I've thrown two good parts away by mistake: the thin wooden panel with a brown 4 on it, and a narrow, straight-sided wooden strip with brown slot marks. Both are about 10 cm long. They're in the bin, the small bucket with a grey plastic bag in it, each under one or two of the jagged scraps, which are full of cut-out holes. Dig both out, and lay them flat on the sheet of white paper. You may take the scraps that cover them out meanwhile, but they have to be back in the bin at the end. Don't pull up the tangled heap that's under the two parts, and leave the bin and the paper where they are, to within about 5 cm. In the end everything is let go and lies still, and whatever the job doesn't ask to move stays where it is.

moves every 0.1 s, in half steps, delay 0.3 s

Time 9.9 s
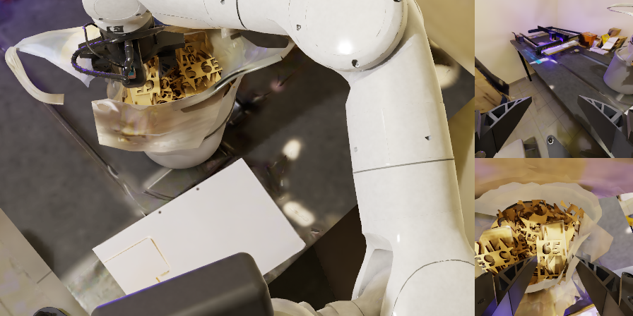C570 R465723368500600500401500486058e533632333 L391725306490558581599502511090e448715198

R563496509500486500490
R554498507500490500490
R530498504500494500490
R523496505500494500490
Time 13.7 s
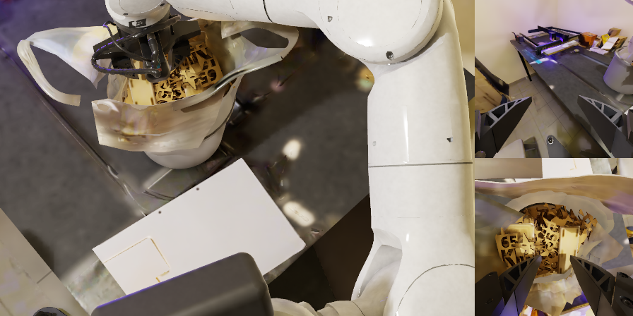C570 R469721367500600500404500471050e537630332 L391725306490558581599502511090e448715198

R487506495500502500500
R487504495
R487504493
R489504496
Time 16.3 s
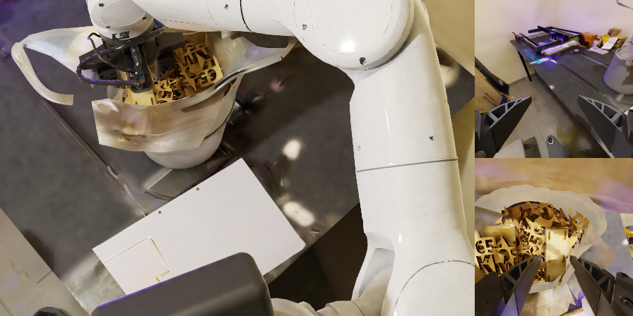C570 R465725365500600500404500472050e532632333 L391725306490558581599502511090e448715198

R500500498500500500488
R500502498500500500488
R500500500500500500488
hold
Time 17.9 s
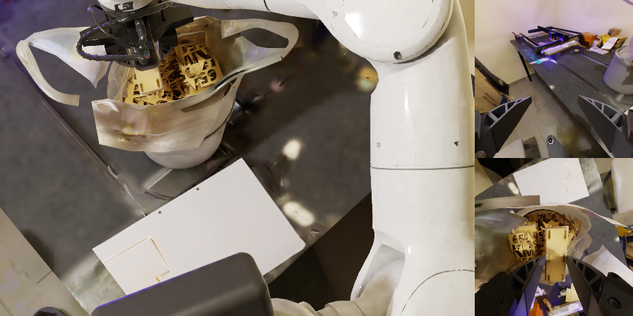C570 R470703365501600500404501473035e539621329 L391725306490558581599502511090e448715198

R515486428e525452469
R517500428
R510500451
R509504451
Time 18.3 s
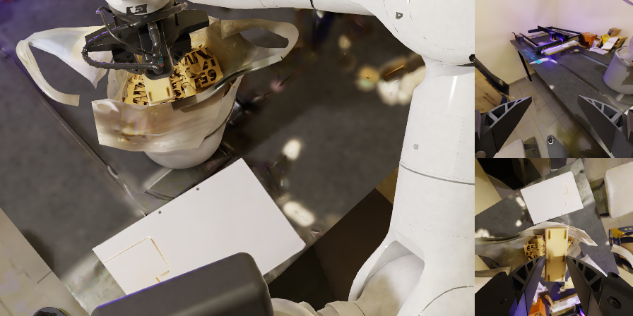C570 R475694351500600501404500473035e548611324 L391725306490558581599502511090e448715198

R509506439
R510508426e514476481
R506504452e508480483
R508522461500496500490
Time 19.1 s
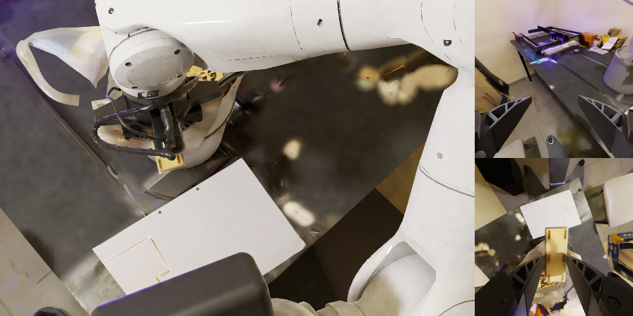C570 R478699329500600501404500471035e552605319 L391725306490558581599502511090e448715198

R500558480500492500490
R506570471498490498490
R504546480500494500490
R504548482498494500490
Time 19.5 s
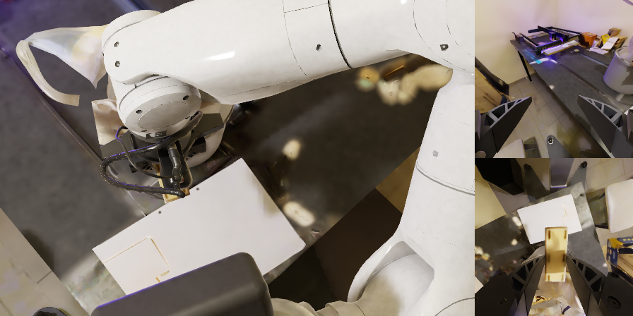C570 R479708323500600500406500467035e550607321 L391725306490558581599502511090e448715198

R499562484500492500490
R505572478498490498490
R503548484498492498490
R503548484500494498490
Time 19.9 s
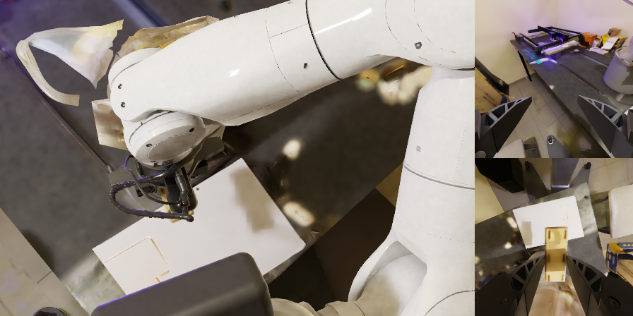C570 R479720319499600500407499462035e546611324 L391725306490558581599502511090e448715198

R499562484500492500490
R505572477498490498490e471544522
R503548486500494498490
R499548485498494500490
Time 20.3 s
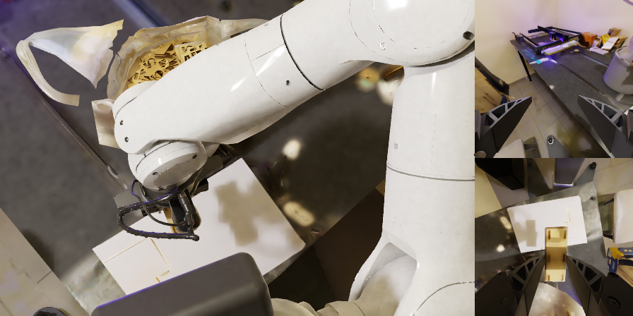C570 R479731316500600500410500457035e541617327 L391725306490558581599502511090e448715198

R497560485500492502490
R504572480500492500490
R503546486
R501546488498494498490
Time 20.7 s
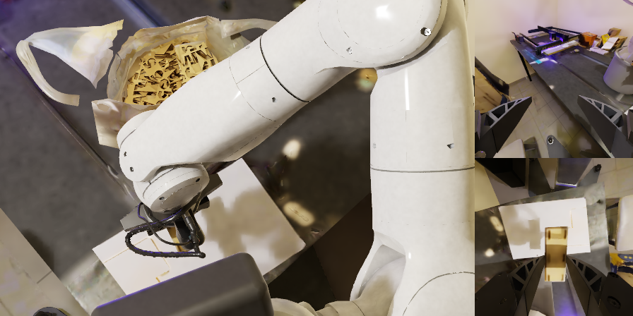C570 R479743313499600500412499452035e535624330 L391725306490558581599502511090e448715198

R496560489500492500490
R501572484500490500490
R503548488500494500490
R502542492
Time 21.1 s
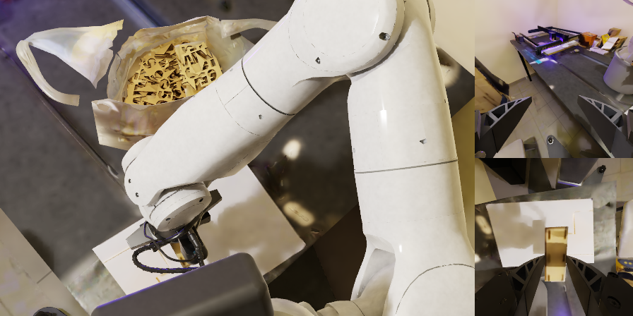C570 R479755310500600500415500448035e530631332 L391725306490558581599502511090e448715198

R497546495500498500490
R501546494
R499536496500496500490
R498522498
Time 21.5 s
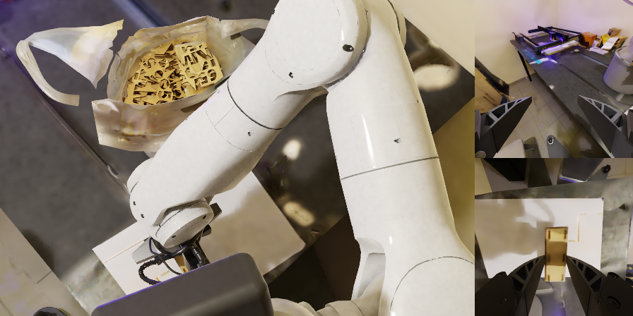C570 R480765308500600500417500445035e525639332 L391725306490558581599502511090e448715198

R498518500
R498518500
R500518500
R500514500
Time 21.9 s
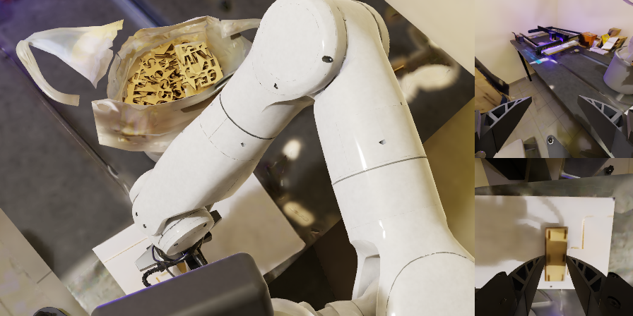C570 R480771308500600499417500444035e523644332 L391725306490558581599502511090e448715198

R498512502
R498512502
R498512500
R498512500
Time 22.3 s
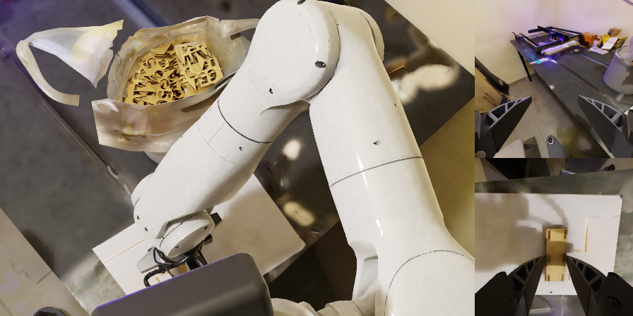C570 R480774307500600499417500444035e522646332 L391725306490558581599502511090e448715198

R498508500
hold
hold
hold
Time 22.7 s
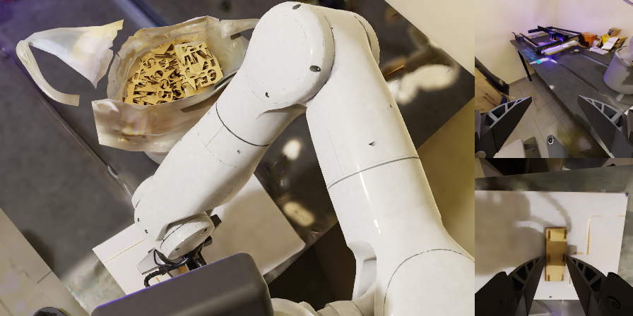C570 R480776307500600499417500444035e521648332 L391725306490558581599502511090e448715198

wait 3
R500500500500500500514
R500500500500500500514
R500500500500500500510
hold
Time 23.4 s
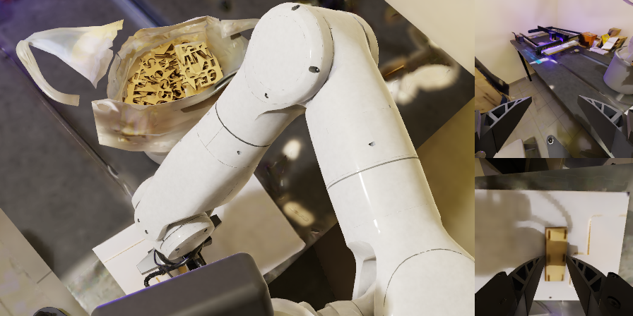C570 R480776307500600500417500444038e521648332 L391725306490558581599502511090e448715198

hold
hold
hold
R500478500
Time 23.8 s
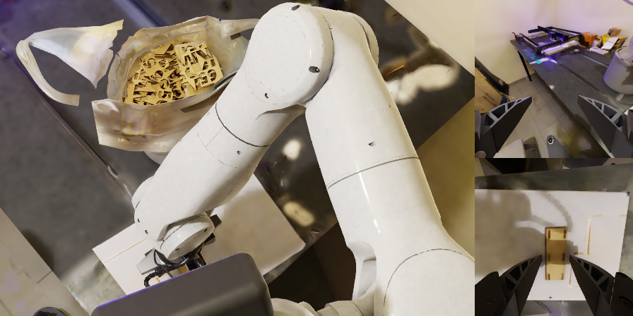C570 R480776307500600500417500444048e522646332 L391725306490558581599502511090e448715198

R500456502
R499428504
R501414506500504500500
R501400515500508500508
R504392521500510500508
R502388527502510502511
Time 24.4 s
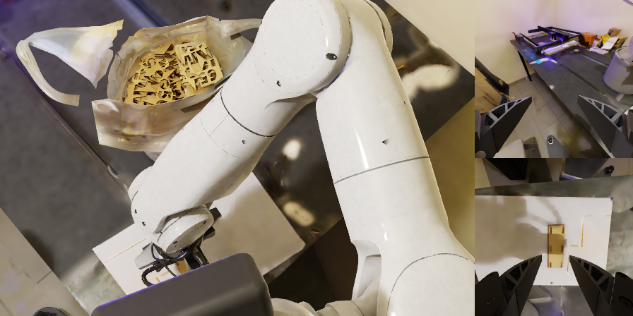C570 R480763309500600500417500444048e526637332 L391725306490558581599502511090e448715198

R504388528500510502507
R504388529500512502510
R502388531502512502507
R502388529502510502510
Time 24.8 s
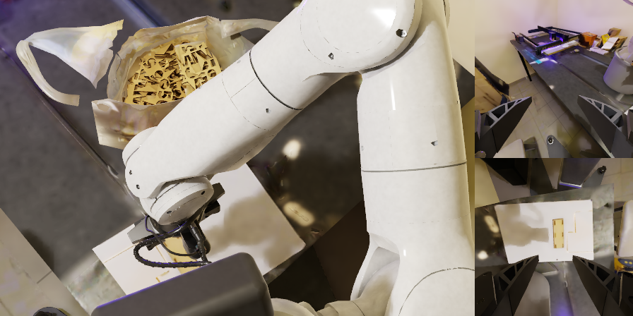C570 R481741313501600500413500451062e537623329 L391725306490558581599502511090e448715198

R502388529500510502507
R501388533500512502510
R500388539502514502508
R498402559502512502509
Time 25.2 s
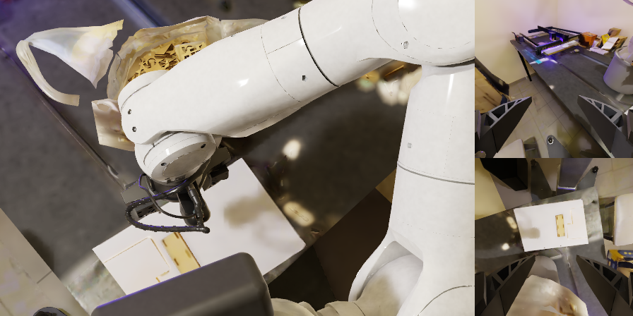C570 R483718319501600499409501458074e548611324 L391725306490558581599502511090e448715198

R496416577502510502506e526496493
R497450579502506502500e511508504
R495476572
R499488571
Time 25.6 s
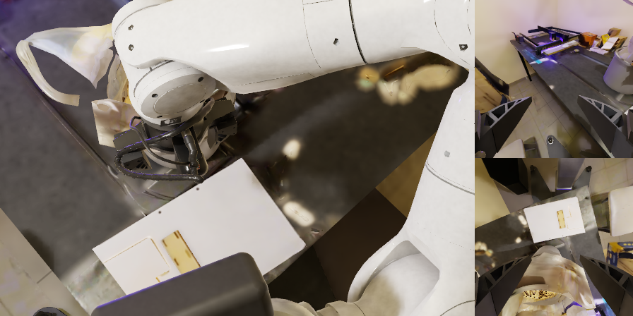C570 R483698331501600500406501465086e555606319 L391725306490558581599502511090e448715198

R498492547
R498498547
R499500561
R499500573
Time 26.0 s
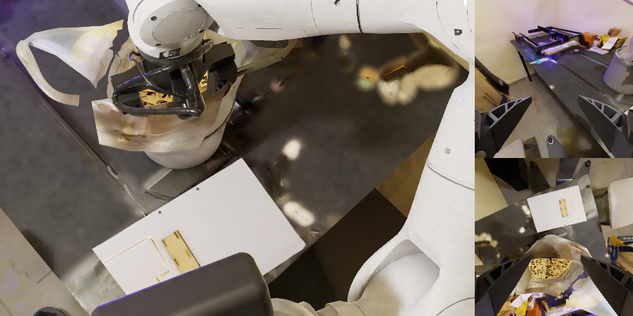C570 R482694344499600500406499466086e555608321 L391725306490558581599502511090e448715198

R498500549
R502510547
R506520559
R506526567
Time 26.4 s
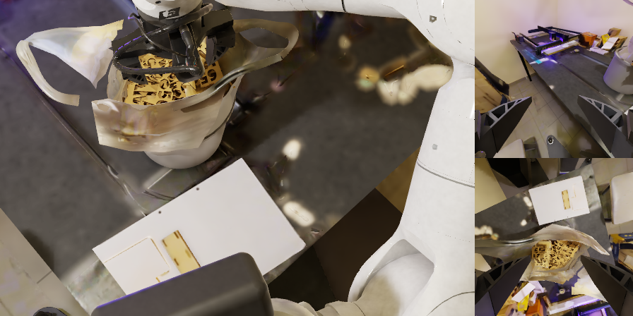C570 R481694356499600500406499466086e552611324 L391725306490558581599502511090e448715198

R502516539
R510532521
R517554518
R523564517
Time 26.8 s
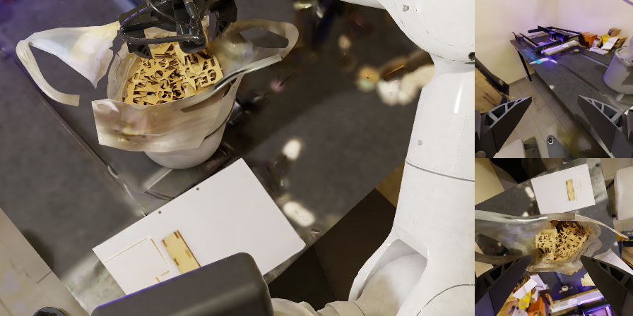C570 R482698367500600500406500466086e550616327 L391725306490558581599502511090e448715198

R516542510
R511534504
R509534504
R512534501
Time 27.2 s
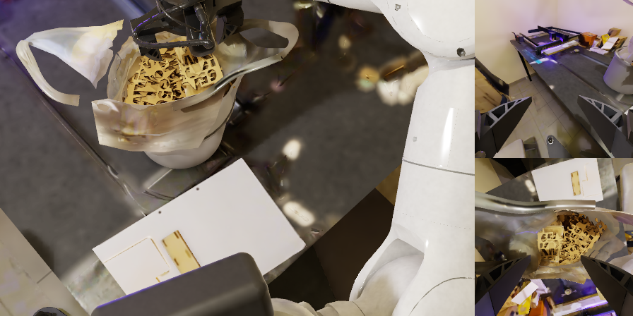C570 R485709370500600500406500466086e551621329 L391725306490558581599502511090e448715198

R510526500
R508522500
R506518499
R506516499
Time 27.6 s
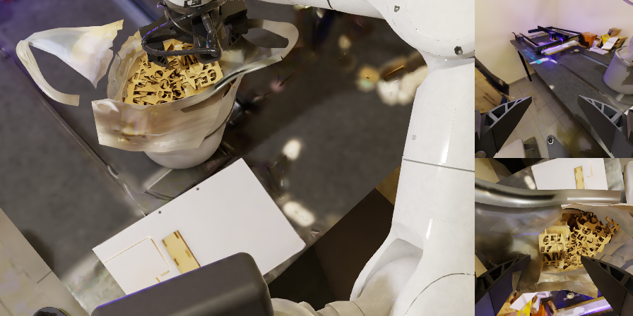C570 R487715371500600500406500466086e551624330 L391725306490558581599502511090e448715198

R504512499e507516506
R504512499e507516506
R502510498
R502510498
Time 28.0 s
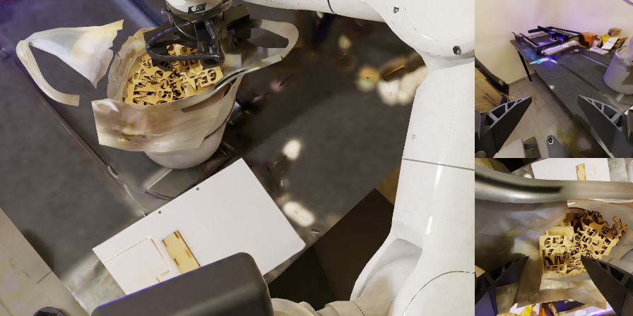C570 R488718371500600500406500466086e552626331 L391725306490558581599502511090e448715198

R502508498
hold
hold
hold
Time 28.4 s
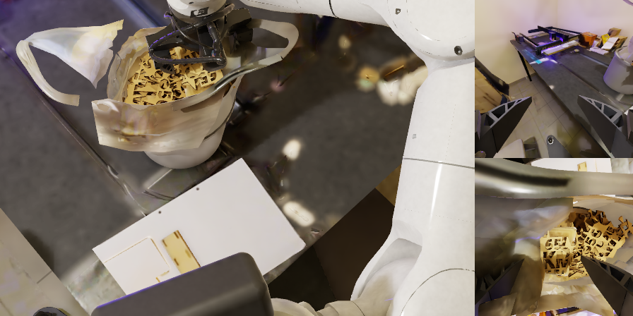C570 R488720371500600500406500466086e553628332 L391725306490558581599502511090e448715198

hold
R500504500
R500508500
R500510500
R500508500
R500510500
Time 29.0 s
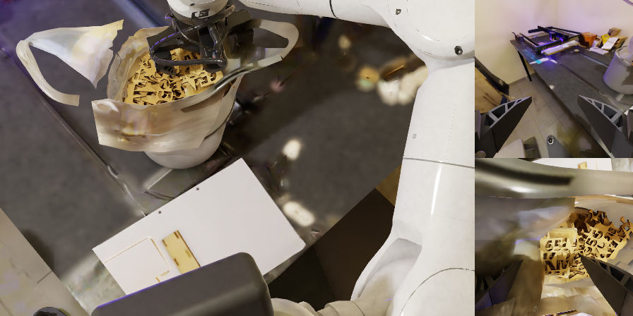C570 R489721371500600500406500466086e553628332 L391725306490558581599502511090e448715198

R500510502
R500508500
R500506502
hold
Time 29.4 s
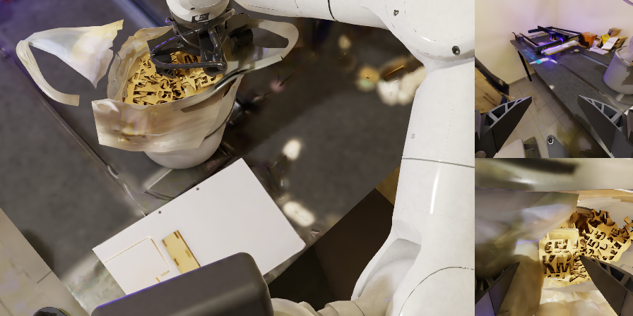C570 R489723371500600500406500466086e553629332 L391725306490558581599502511090e448715198

hold
hold
hold
R500500500500500500472
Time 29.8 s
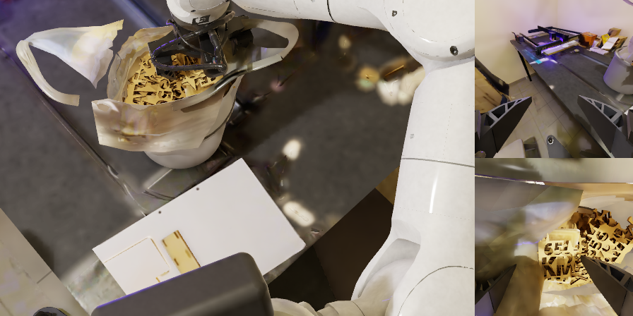C570 R489724371500600500406500466086e553630333 L391725306490558581599502511090e448715198

R500500500500500500472
R500500500500500500484
R500500500500500500488
R500500500500500500488
R500500500500500500488
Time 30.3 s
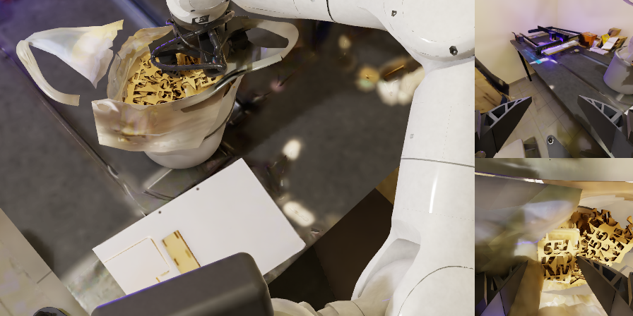C570 R488724371500600500406500466071e552630333 L391725306490558581599502511090e448715198

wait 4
R491500496
R479500493
R454500486
R441500481
R439500481
R464500488
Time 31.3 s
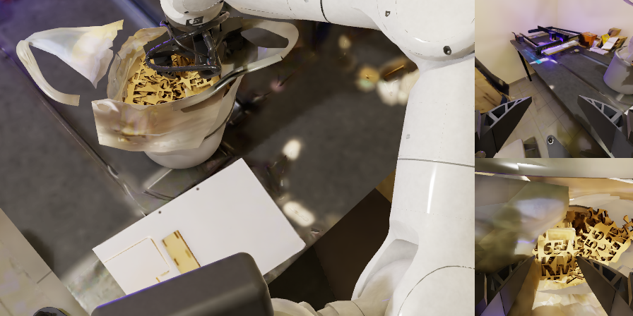C570 R484724370500600500406500466071e549630333 L391725306490558581599502511090e448715198

R471500492
R471500492
R468500489
R475500491
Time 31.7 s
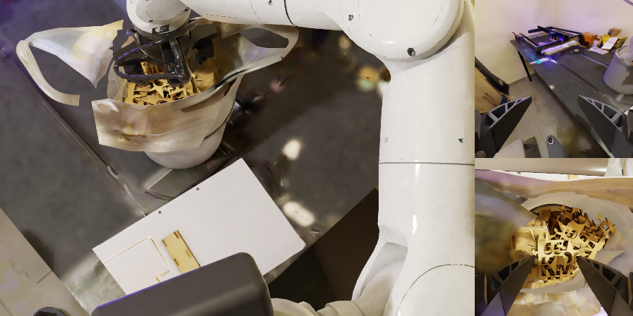C570 R475724368500600500406500466071e541630333 L391725306490558581599502511090e448715198

R479500493
R483500494
R487500495
R489498496
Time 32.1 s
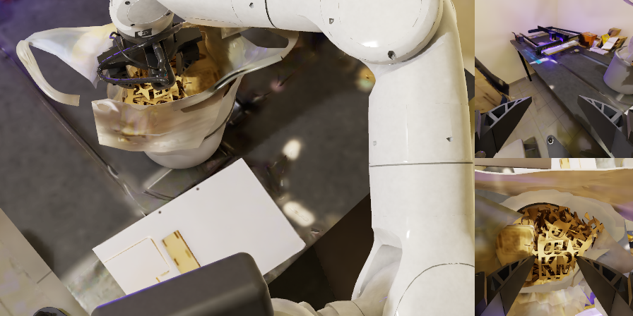C570 R470724366500600500406500466071e538631333 L391725306490558581599502511090e448715198

R489498496
R489500496
R489500496
R493500496500500500514
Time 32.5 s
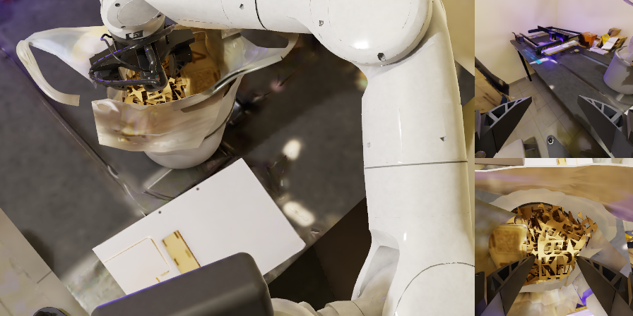C570 R468724365500600500406500466071e535631333 L391725306490558581599502511090e448715198

R497498497500500500512
R498498498498500500508
R498500498
hold
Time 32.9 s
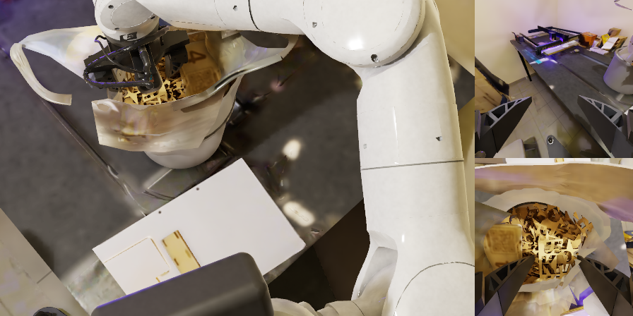C570 R466724365500600501406500466081e534631333 L391725306490558581599502511090e448715198

hold
hold
hold
hold
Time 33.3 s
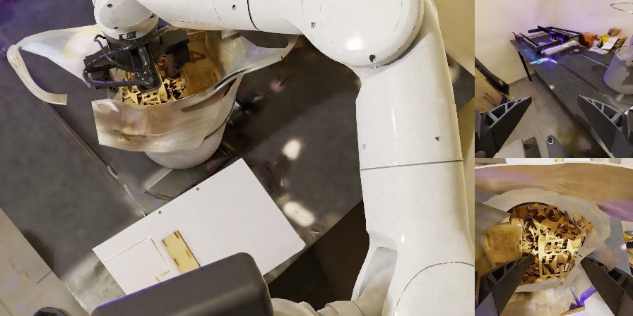C570 R466724365500600500406500466081e534631332 L391725306490558581599502511090e448715198

hold
R502486500
R505474503
R526478512502504500500
R547488518502508500500
R562496524500510500500
R560498523500508500500
R551500519500508498500
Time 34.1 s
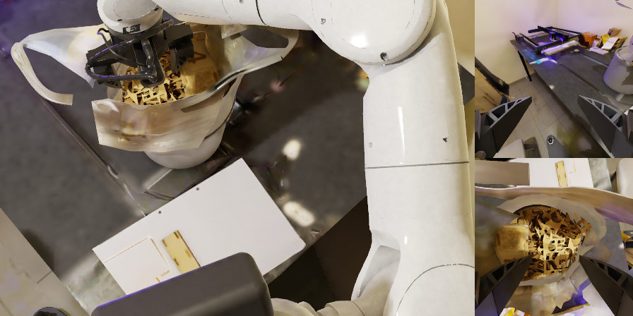C570 R471720366500600500405500468081e538629332 L391725306490558581599502511090e448715198

R530500511
R525504509
R527506510502504500500
R527508510
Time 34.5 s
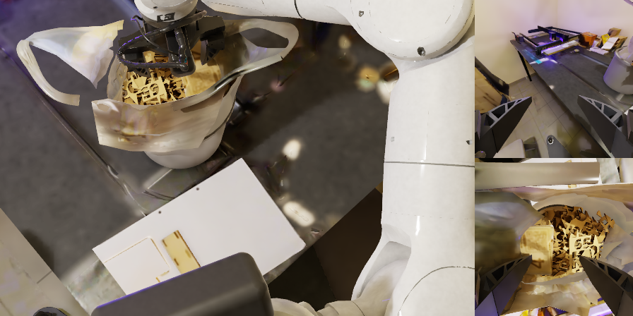C570 R480720369500600499404500472081e545628332 L391725306490558581599502511090e448715198

R521506509
R517504508
R515504505500502500500
R515504505
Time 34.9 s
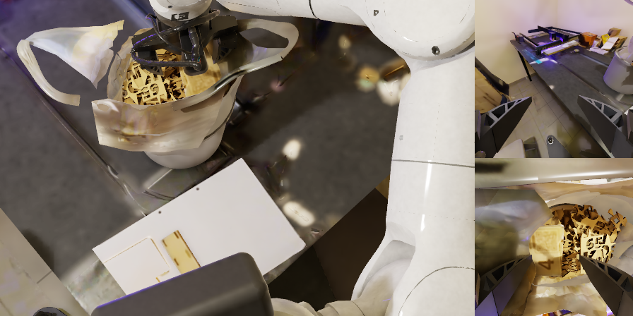C570 R484721371500600500403500474081e549628332 L391725306490558581599502511090e448715198

R513504507
R513504505500502500500
R513504505
R509504504
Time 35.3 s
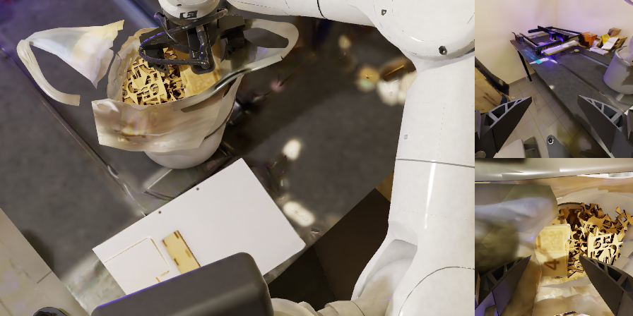C570 R486722372500600500403500475081e550629332 L391725306490558581599502511090e448715198

R505502503
R504502501
R504500501
hold
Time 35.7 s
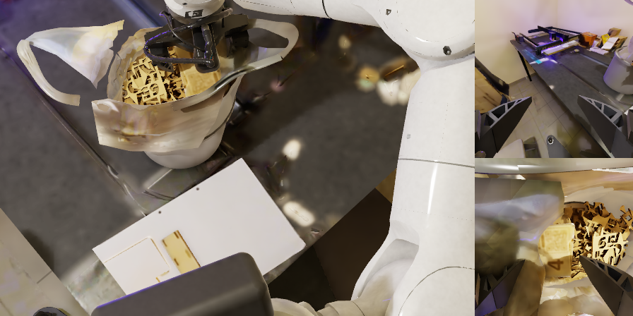C570 R488722372500600500403500475081e551629332 L391725306490558581599502511090e448715198

R503500503
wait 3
R500504500
R500508500
R500512500
R500512500
R500510500
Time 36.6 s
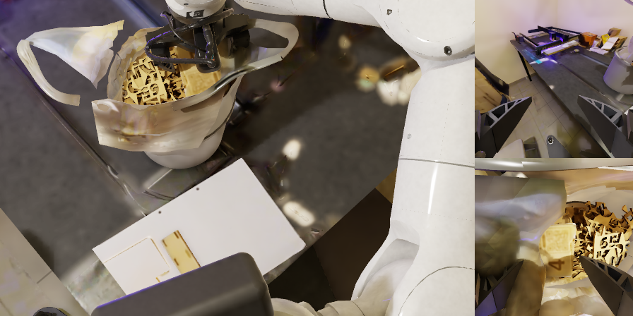C570 R488723372500600500403500475081e551629333 L391725306490558581599502511090e448715198

R500508500
R500504500
hold
hold
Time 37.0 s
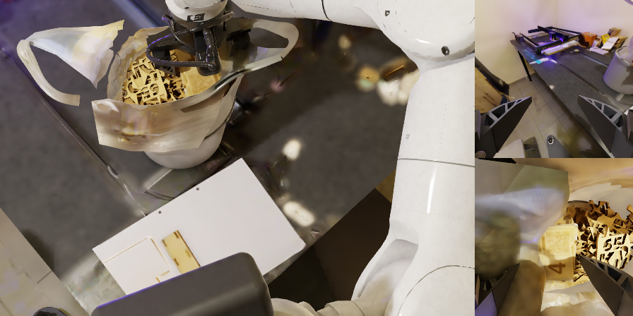C570 R488725372500600500403500475081e551630333 L391725306490558581599502511090e448715198

hold
R500500500500502500472
R500500500500502500472
R500500500500500500484
R498500500500500500488
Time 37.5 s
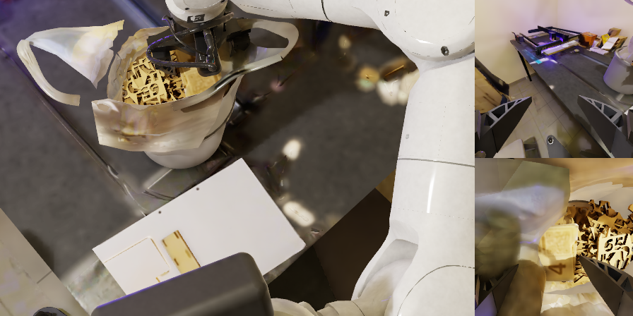C570 R488725372500600500403500476069e551630333 L391725306490558581599502511090e448715198

R498500500500500500488
R500500498500500500488
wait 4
R498482500
R498462500
R485438495
R472426488
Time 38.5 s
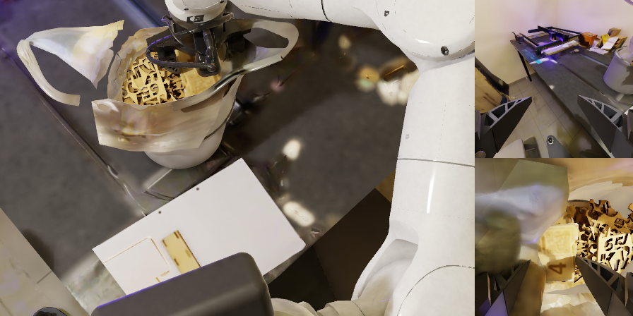C570 R488724372500600500403500476066e551629332 L391725306490558581599502511090e448715198

R457410483
R449402479
R462408457
R477420434
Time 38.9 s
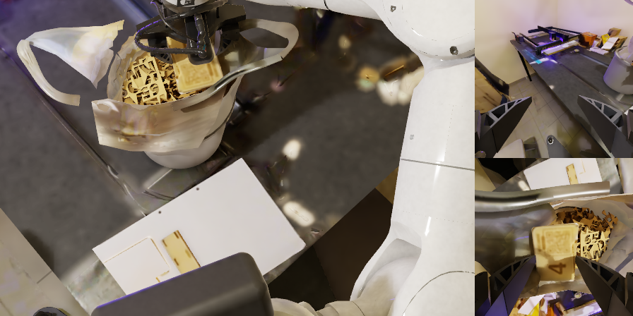C570 R484710369500600499403500477066e550622330 L391725306490558581599502511090e448715198

R501454427
R517482432e529458471
R525496432e531462470
R519496457
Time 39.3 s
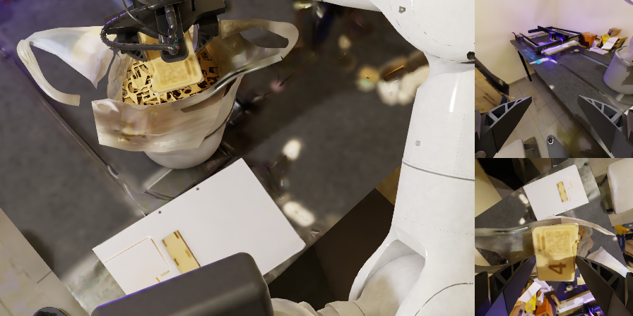C570 R479694358500600501403500476066e550613325 L391725306490558581599502511090e448715198

R517502457
R522506443
R525506432
R518504455
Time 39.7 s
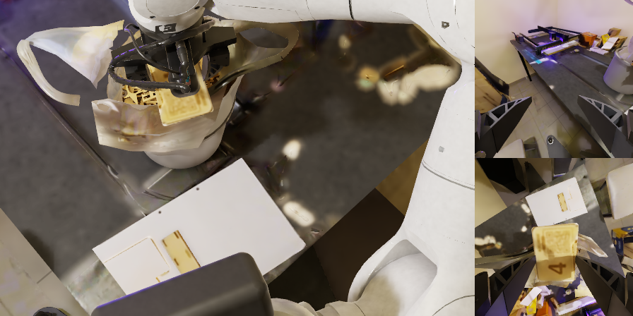C570 R483694347500600500403500476066e556608321 L391725306490558581599502511090e448715198

R515520460500496500490
R518536455e512496492
R524544446498494500490e513498495
R517528467
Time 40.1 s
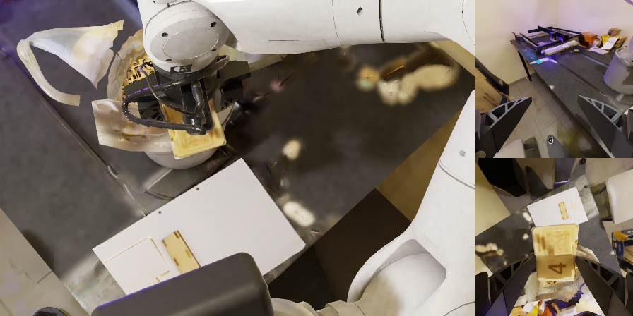C570 R487696336500600500403500476066e561606318 L391725306490558581599502511090e448715198

R510538480500494500490
R507558485502492500490
R513572478498490498490
R509548486498492498490
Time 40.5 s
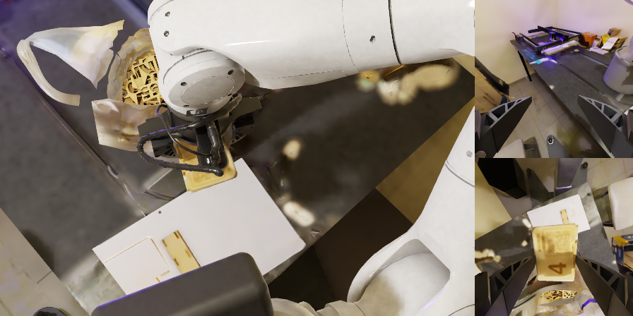C570 R490704329499600500404499472066e562607319 L391725306490558581599502511090e448715198

R508548490500492500490
R504562491500492500490
R510574484498492498490
R506548491500494498490
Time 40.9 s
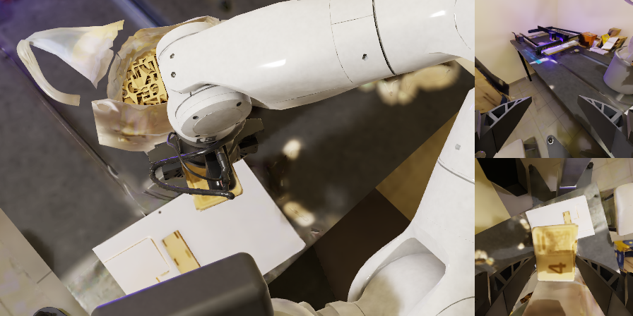C570 R491715326499600501406499466066e560611322 L391725306490558581599502511090e448715198

R508548490498494500490e492530519
R504562493500492500490e487538524
R509572486498490500490
R504546491498492500490
